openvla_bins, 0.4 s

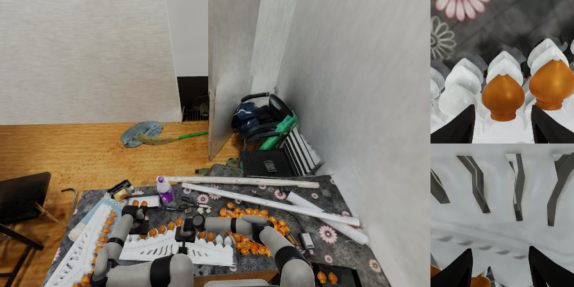R -151 513 1092, -2 69 73, -100 -4 2, 48. L -393 480 1101, 0 69 73, 100 3 -2, 47. Camera 1213, 1 -69 -73

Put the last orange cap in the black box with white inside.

128 128 128 128 128 128 135 129 138 133 130 125 126 136
